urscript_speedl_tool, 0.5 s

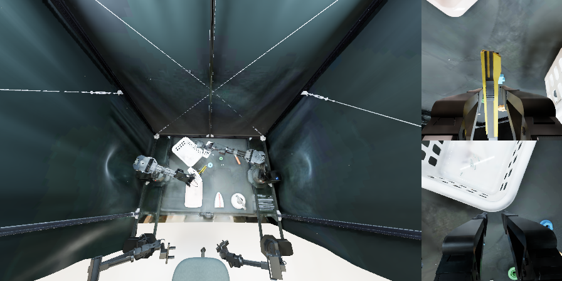R -48 1102 429, -44 89 13, 32 2 95, 16. L -68 1152 260, 41 82 40, -70 0 71, 20. Camera 1259, 1 89 45, 100 -2 0

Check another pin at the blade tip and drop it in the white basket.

speedl(in_tool([-0.125, 0.049, 0.025, -0.09, -0.14, 0.16]), a=5) # right
rq_move(189) # right
speedl(in_tool([0.000, 0.000, 0.000, 0.00, 0.00, 0.00]), a=5) # left
rq_move(255) # left
